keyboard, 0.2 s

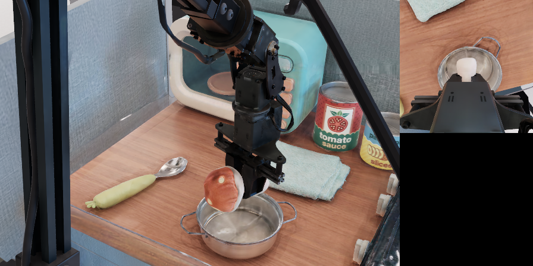R 52 357 475, 0 100 -1, 64 -1 -77, 14. Camera 425, 0 52 85, 100 0 0

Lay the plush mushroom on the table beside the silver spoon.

> x14
